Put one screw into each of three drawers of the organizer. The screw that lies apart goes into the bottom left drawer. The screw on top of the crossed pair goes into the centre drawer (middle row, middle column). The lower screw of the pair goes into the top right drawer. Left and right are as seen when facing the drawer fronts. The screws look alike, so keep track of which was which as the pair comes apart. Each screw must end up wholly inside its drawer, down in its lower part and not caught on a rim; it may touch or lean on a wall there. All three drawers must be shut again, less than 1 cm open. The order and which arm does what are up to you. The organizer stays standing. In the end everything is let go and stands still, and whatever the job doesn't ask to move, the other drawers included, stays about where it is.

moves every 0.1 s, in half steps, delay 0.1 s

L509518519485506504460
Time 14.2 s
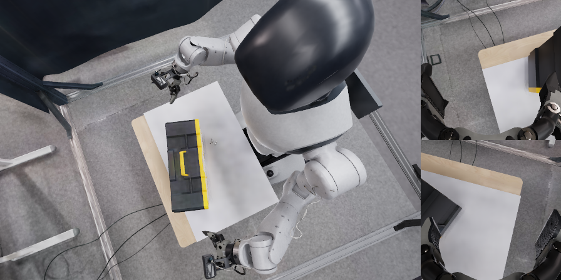C578 R444734350438558448435500576121e559719392 L497730187421560487484500599121e597722248

L518534539471512507460
L530552555470516504460
L531550553469516506460e602476542
L533552552469514506460e610466528
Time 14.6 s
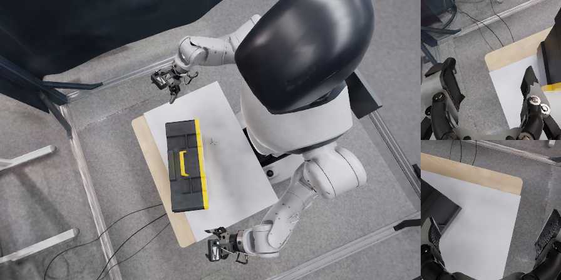C578 R444734350438558448435500576121e559719392 L500735193416551481491521597069e607721256

L538554557468516503461
L538554557467516505477
L537552554467516505490
L538558557468516503500
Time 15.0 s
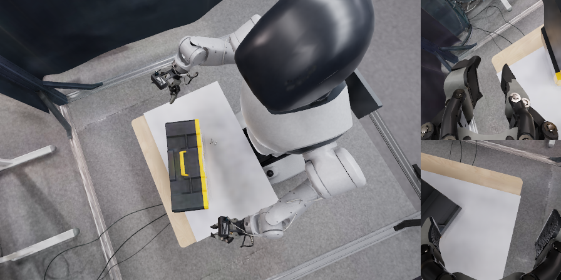C578 R444734350438558448435500576121e559719392 L506744202411540478498546589023e626714261

L536556556468516503500
L532556556470516504500
L528554554470516504500
L523554556470516504500
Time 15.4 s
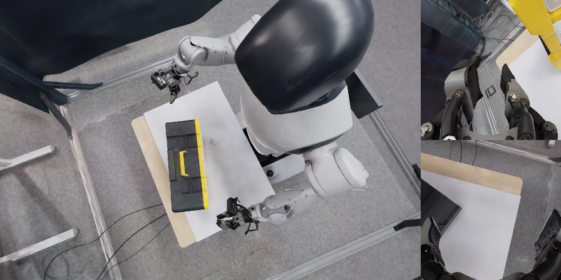C578 R444734350438558448435500576121e559719392 L512753211407529478504567574022e635707262

L517554556469516506500
L510554555467516505500
L506552555467516505500
L496546553469516506500
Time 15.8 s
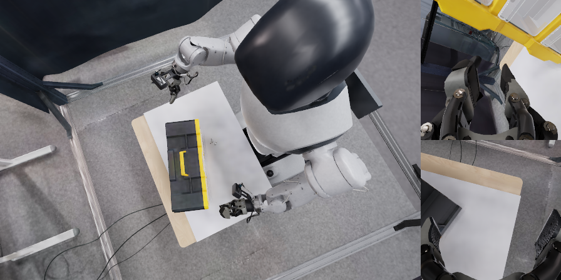C578 R444734350438558448435500576121e559719392 L515763222403519482507584553022e636707262

L491548553469514506500
L487546553468514508500
L484546554468514508500
L483542547469514506500
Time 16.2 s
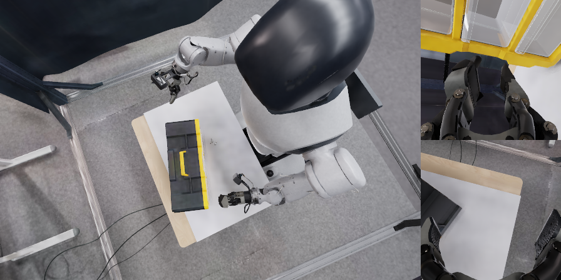C578 R444734350438558448435500576121e559719392 L514771232401510489506595529022e631710261

L486536540476510505500e472520479
L489528530480508504500e477516474
L492518523488508501500
L493514515491504500500
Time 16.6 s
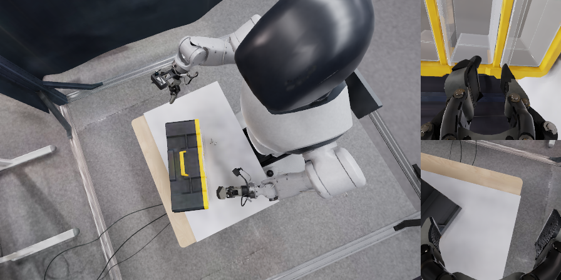C578 R444734350438558448435500576121e559719392 L511778239400505495504599512022e626714259

L493514515488504501500
L493514516490504502500e488508479
L494512513492504503500e491506472
L495512515493506501500
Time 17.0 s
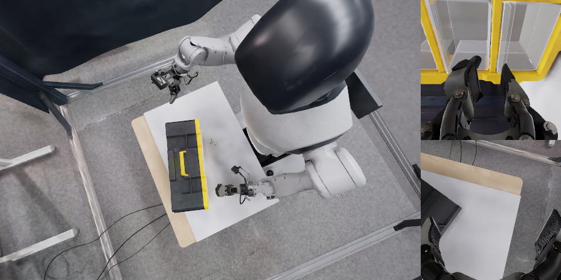C578 R444734350438558448435500576121e559719392 L510780242400503497503600505022e623715257

L495510511494504499500
L496508509493502501500
L495508511493502501500e490504478
L496506509e493502471
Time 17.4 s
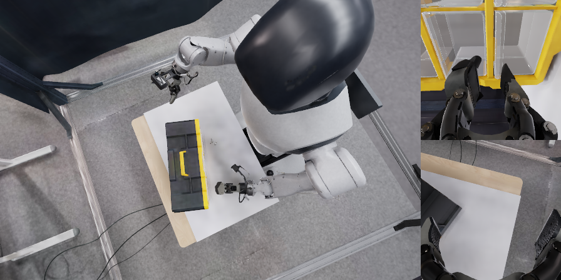C578 R444734350438558448435500576121e559719392 L510782244400502499502600499022e621716255

L497502507
hold
hold
hold
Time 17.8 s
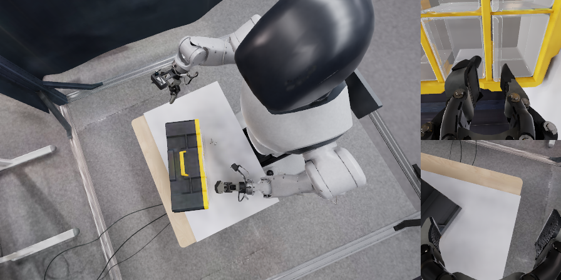C578 R444734350438558448435500576121e559719392 L509782245400502500502600498022e620717252

hold
L483506494
L465514491
L456512491
L458510492e458512468
L465506495e466508463
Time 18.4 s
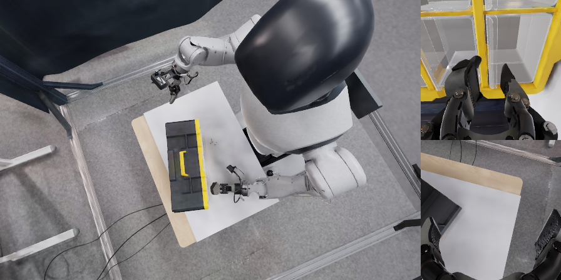C578 R444734350438558448435500576121e559719392 L503785243400502499502600499022e615719251

L473502501
L486502502499502502478
L496502500499502502478
L497500503500502500490
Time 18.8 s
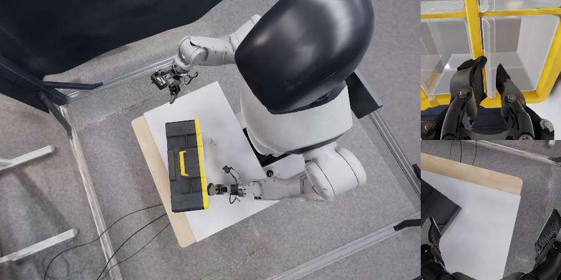C578 R444734350438558448435500576121e559719392 L499785242400502500502600498009e611720247

L497498503500500500492
L498498504500500500493
L498498504500500500493
L509498504
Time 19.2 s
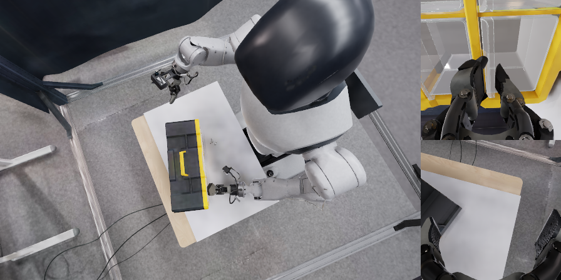C578 R444734350438558448435500576121e559719392 L498786242400502500502600498008e611720246

L522498505
L543498506e528488477
L556498508e536484474
L558498508
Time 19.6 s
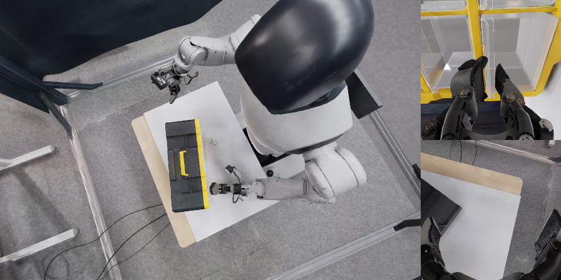C578 R444734350438558448435500576121e559719392 L504786243400502500502600498008e614718245

L552498506
L543498506
L525498503
L521498503e510492487
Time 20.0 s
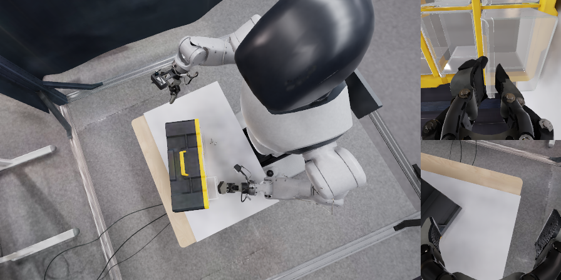C578 R444734350438558448435500576121e559719392 L513786244400502500502600498008e620716243

L523498502e511492485
L521498503
L517498501
L517498501
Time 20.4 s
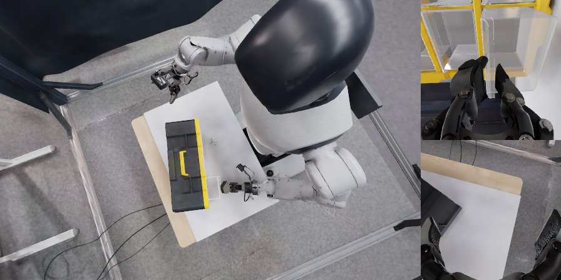C578 R444734350438558448435500576121e559719392 L517786245400502500502600498008e622715242

L517498501
L515498500
L515498500
L511498500
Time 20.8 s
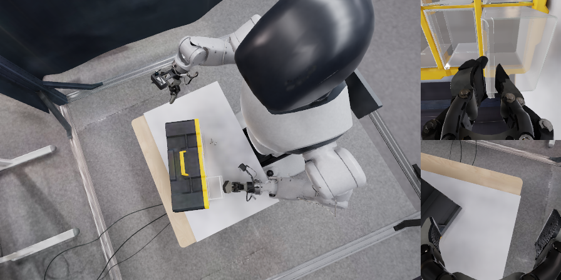C578 R444734350438558448435500576121e559719392 L520786245400502500502600498008e623714242

L504498500
hold
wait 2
L501498498500500500514
L501498498500500500513
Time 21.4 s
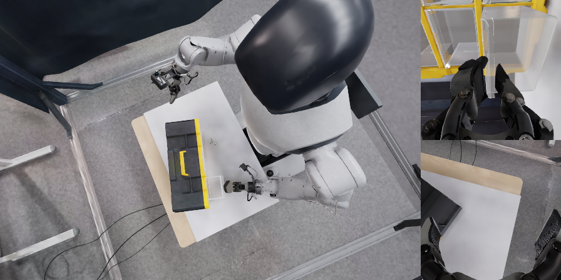C578 R444734350438558448435500576121e559719392 L521785245400502500502600498009e624714242

L501500498500500500509
L503504499
L503504499
L503504499
hold
L518502499
L533502500
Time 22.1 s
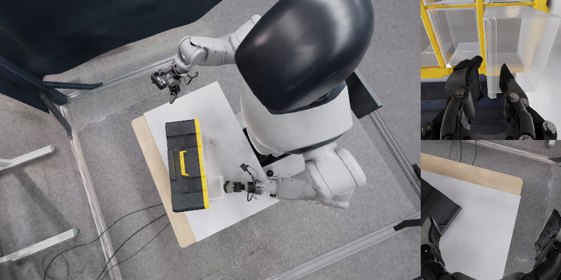C578 R444734350438558448435500576121e559719392 L521785245400502500502600498020e624713242

L523518521499510487494
L507532543501518474494
L499528552501522474500
L500528555499522473500
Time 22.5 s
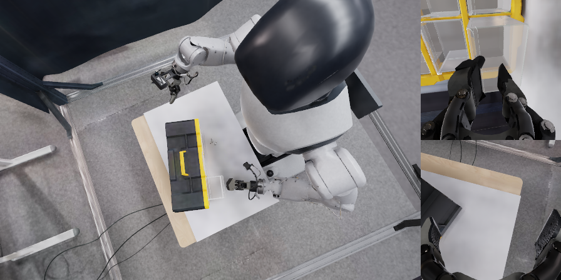C578 R444734350438558448435500576121e559719392 L525790250401515508515599497015e627711239

L497526556498522471500e497486457
L493522558498520471500e489488451
L483514556494520473500
L478510558494520473500
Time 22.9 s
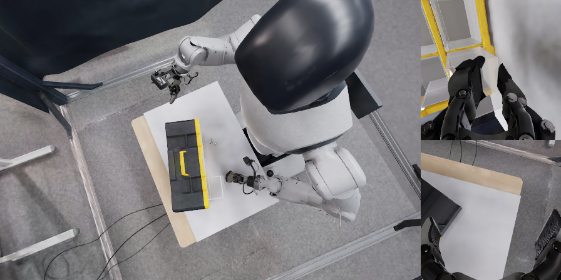C578 R444734350438558448435500576121e559719392 L525798261410538522537592491014e627709232

L475504557493518473500
L472500553491514472500e461506465
L468494551491512472500e448510464
L464492552490512474500
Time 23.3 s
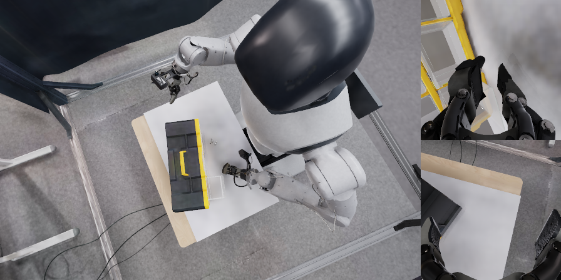C578 R444734350438558448435500576121e559719392 L523801271425561527558579480014e622710228

L460488545488508473500
L461486544489506471500e438526505
L458482540488502473500e431528508
L459482538486504472500
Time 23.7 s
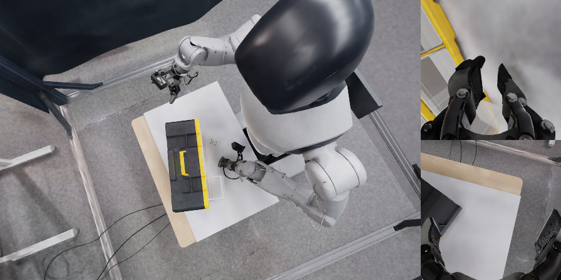C578 R444734350438558448435500576121e559719392 L518802279445580524574560470014e611714228

L462484544488502473500
L463484543486500474500
L471490546482500472500
L468492551481498474500e343496493
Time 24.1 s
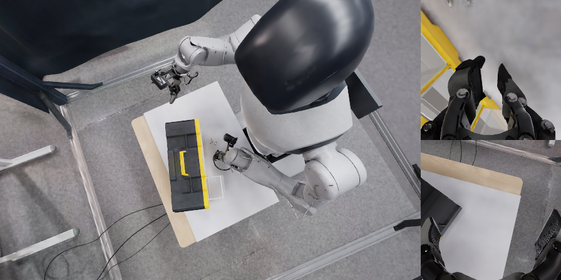C578 R444734350438558448435500576121e559719392 L514800287465593515586538465014e596720237

L477498551475504473500e326484501
L481500553474506475500e344480530
L483498543476506480500e381482545
L481496533483504488500
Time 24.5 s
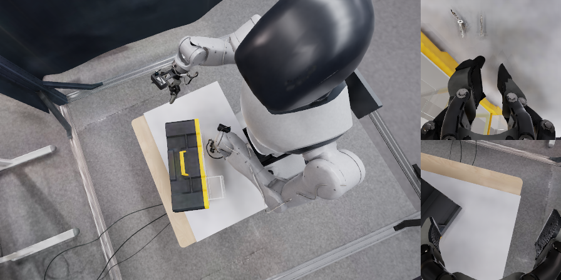C578 R444734350438558448435500576121e559719392 L512800297483599502591517462014e572719239

L488500526488502492500
L494500524492500494500
L494500519492500494500e457484522
L493500515494502495500e457482513
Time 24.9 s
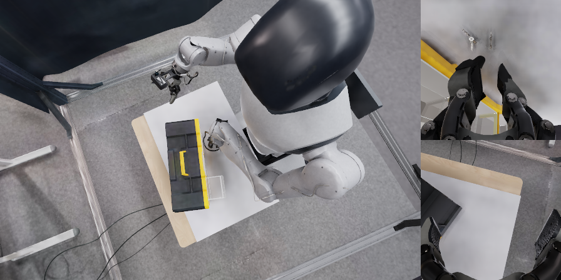C578 R444734350438558448435500576121e559719392 L511800303490599495592507461014e563717248

L488498508494504499500
L492500507495500498500
L495500511495500498500e467482516
L494498513495500498500e459478512
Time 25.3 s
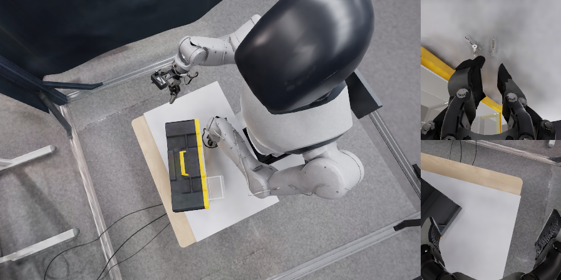C578 R444734350438558448435500576121e559719392 L511800306494599492592502461014e557715252

L488496501494502499500
L492498499
L495500496
L496498498
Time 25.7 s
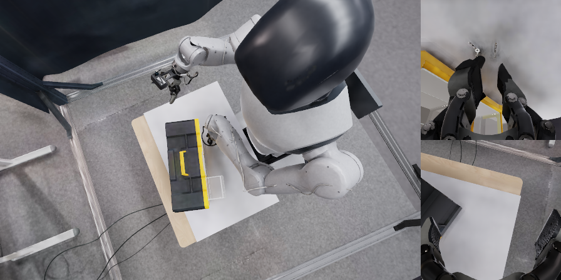C578 R444734350438558448435500576121e559719392 L510800307495599490592500461014e553712253

L496498498
L496498498
hold
hold
hold
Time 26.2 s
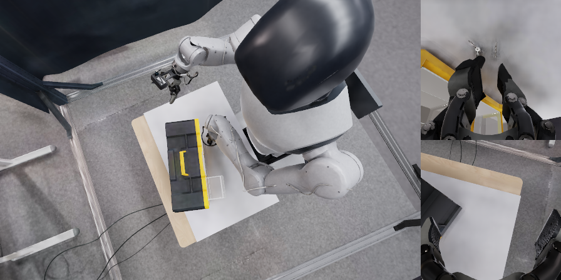C578 R444734350438558448435500576121e559719392 L510800307495599489592500460014e553712253

hold
L502512495500504500500
L504524491500506500500
L505526485500506500500
L502516486e473482486
L502514490e467478491
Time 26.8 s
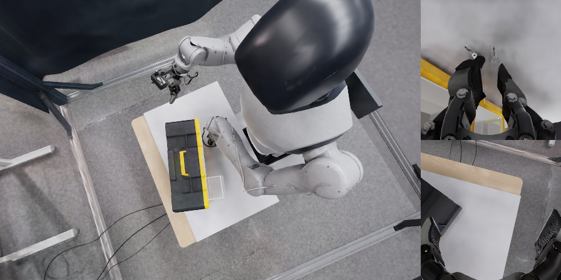C578 R444734350438558448435500576121e559719392 L511803306495599491590501457014e552712252

L494514489
L498514495
L499512497
L501510498e480486504
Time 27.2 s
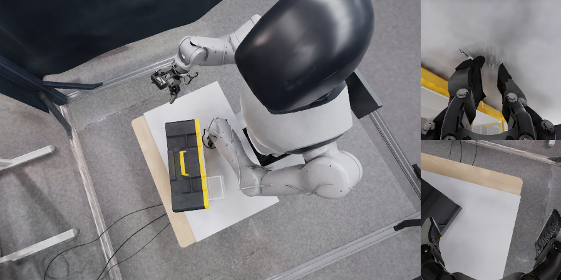C578 R444734350438558448435500576121e559719392 L510806304494599490590501457014e548709251

L500510500e479484504
L494508495
L499510497
L501506498
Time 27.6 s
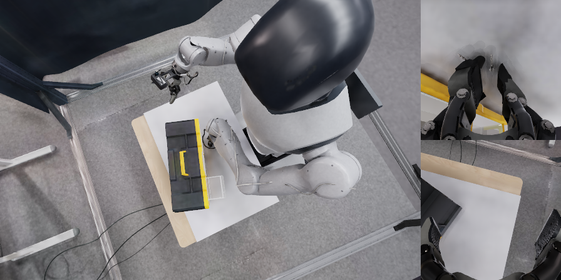C578 R444734350438558448435500576121e559719392 L510808305494599490590501457014e546707252

L501504498
L503504499
L503504499
L503504499
L503504497
L503504497
L503504497
L503504497
L503504497
L503504497
L503502497
L503502497
L503502497
hold
L503502499498500499487
L503502499498500499487
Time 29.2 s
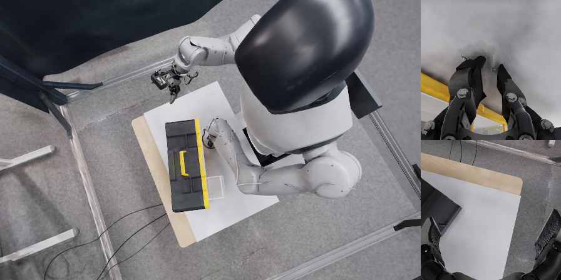C578 R444734350438558448435500576121e559719392 L510808305494599490590501457009e546707252

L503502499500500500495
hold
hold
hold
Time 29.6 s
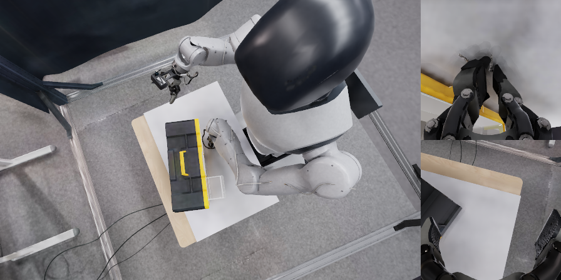C578 R444734350438558448435500576121e559719392 L510808304494599490590501457002e546707251

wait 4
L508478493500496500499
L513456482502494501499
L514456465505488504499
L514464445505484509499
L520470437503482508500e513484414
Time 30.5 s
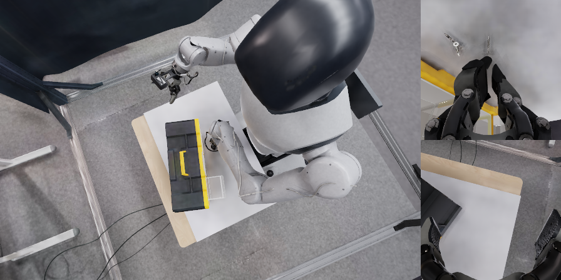C578 R444734350438558448435500576121e559719392 L514802299493599490593503463000e548708242

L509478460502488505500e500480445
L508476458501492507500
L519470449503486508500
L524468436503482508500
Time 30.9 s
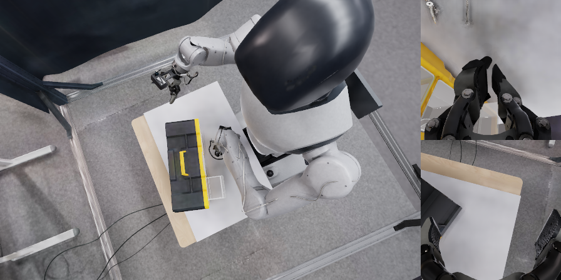C578 R444734350438558448435500576121e559719392 L519797289490599492596507473000e552705229

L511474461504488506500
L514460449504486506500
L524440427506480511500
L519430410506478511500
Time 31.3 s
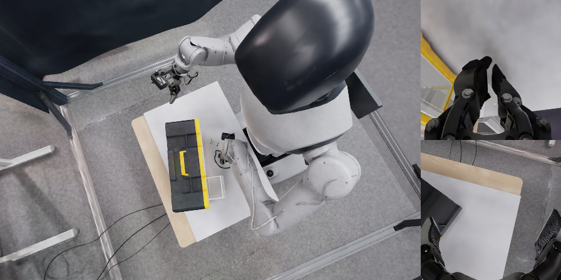C578 R444734350438558448435500576121e559719392 L525791278487599493598512485000e560702216

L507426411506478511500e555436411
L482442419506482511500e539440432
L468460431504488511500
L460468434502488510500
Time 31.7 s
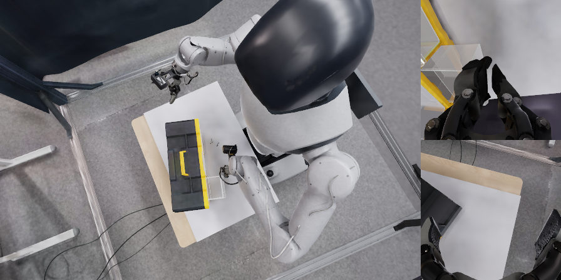C578 R444734350438558448435500576121e559719392 L527780262482598496598518499000e570692200

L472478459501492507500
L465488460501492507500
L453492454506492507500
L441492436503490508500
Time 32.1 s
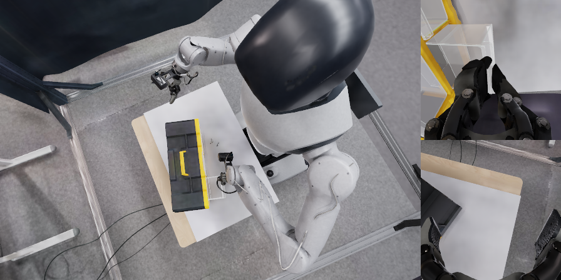C578 R444734350438558448435500576121e559719392 L522777253479598497598521505000e574687195

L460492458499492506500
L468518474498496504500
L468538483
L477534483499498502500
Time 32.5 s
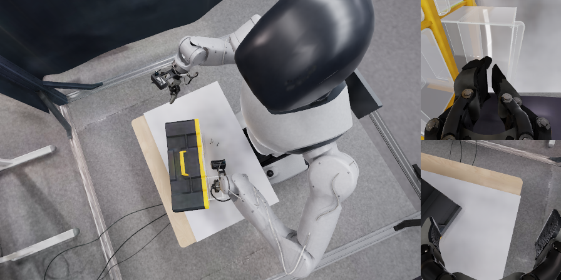C578 R444734350438558448435500576121e559719392 L514779246476597497596524510000e575685194

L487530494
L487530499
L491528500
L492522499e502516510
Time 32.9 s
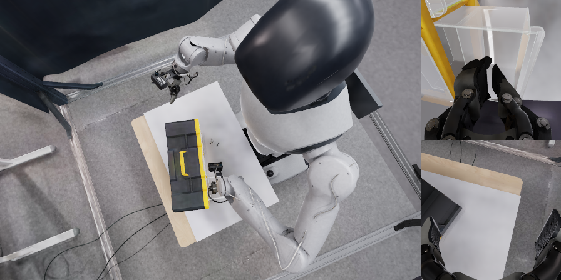C578 R444734350438558448435500576121e559719392 L511786244475597497596525510000e573687196

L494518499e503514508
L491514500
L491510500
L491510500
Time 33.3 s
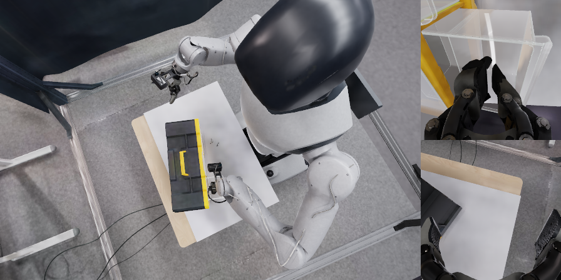C578 R444734350438558448435500576121e559719392 L511790244476597497596524510000e572690198

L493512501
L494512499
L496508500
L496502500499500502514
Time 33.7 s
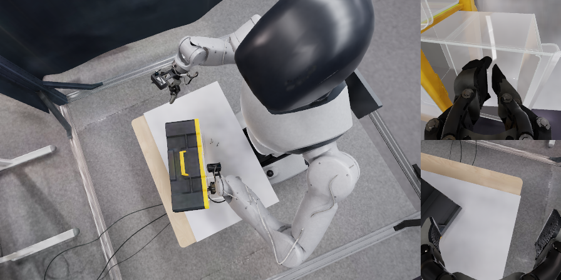C578 R444734350438558448435500576121e559719392 L510792244476597497596525511000e572691199

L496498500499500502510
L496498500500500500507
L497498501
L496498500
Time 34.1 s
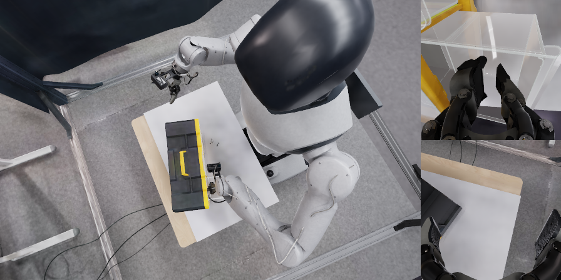C578 R444734350438558448435500576121e559719392 L510793244476597497596525511010e572691199

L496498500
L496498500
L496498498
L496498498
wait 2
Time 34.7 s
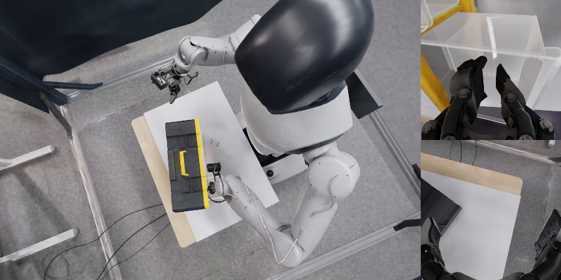C578 R444734350438558448435500576121e559719393 L510793244476597497596525510010e572691199

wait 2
R519516502508492497481 L506470501
R537532506517482497481 L514442502
R539532506518482495489 L512440503
R544536509519482493480 L524448504502504510500
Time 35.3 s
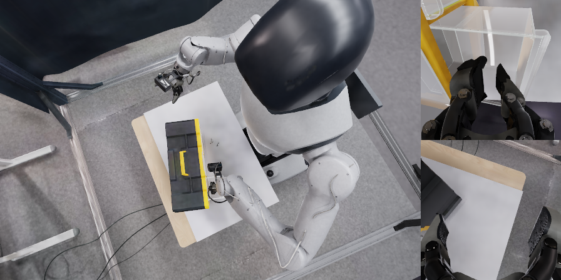C578 R448738351443563447430496571104e561717395 L511786244476597496596524511010e574688197

R553542509522476495481 L540450505502506514500
R537532506515484496489 L537474506501504507500
R538530504516484494480 L549498509503506517500
R550540507522476495482e509464548 L565508507504510530500
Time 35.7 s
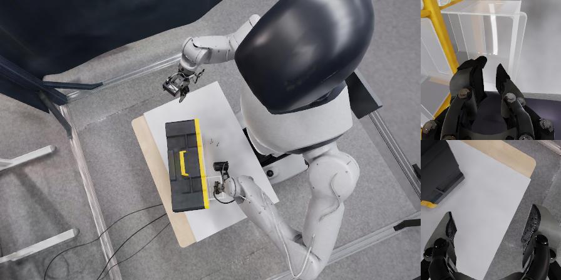C578 R456745352452572449421490560082e564713400 L515777244465594498593535508010e582684192

R537528506515484496489e505464548 L567516506503508512500
R540532505516484494480 L551520508503508512500
R550540505520478494481 L537520506503512528500
R540532503515482496489 L550526505502508514500
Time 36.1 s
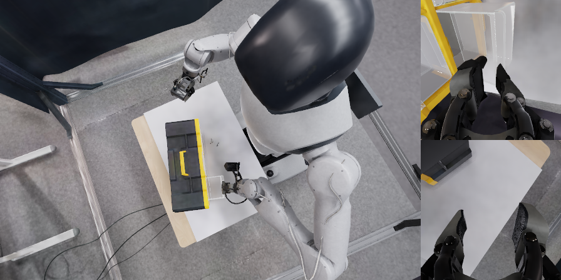C578 R465752354461580453413486548056e565707408 L523779245448585502585552502010e593681191

R540532503515482496480e495460546 L539532500502508514500e537506506
R551542503520478494482e487450558 L524534500503510528500e533512510
R544534504517482492489 L530534496502506516500
R541532501516480494480 L526534501502508514500
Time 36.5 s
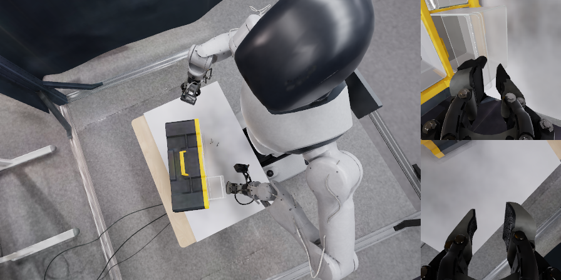C578 R473759355470586459407484534033e564701415 L528784244435575507575566498010e599682192

R549542504522476495481 L511530500503512528500
R538530499513484495489e475468537 L520530500502508516500
R538530499513482495500e461466542 L520526500502508516500
R549544504525474494500 L508520501505512528500
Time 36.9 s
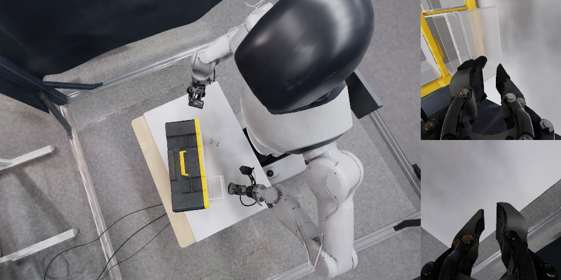C578 R480765355477591466404483520014e561697420 L528789244424563513563577495010e600686194

R556552501526472490500 L518526499502514529500
R551550499524472491500 L516522498502514529500
R549550498525472494500e442498516 L515518500504516530500
R550550496525472494500e439504510 L516516498503514532500
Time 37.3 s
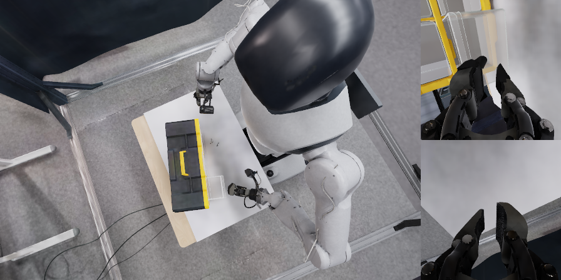C578 R491776356487597480401487499014e554695423 L528791243412542522541591493010e600692198

R547546499523472493500 L515516500503512528500e511546540
R537540497519478493500 L511516500501510522500e523542541
R528534495515484496500 L508512497501508518500
R515518496507490499500e472506498 L510510498500504509500
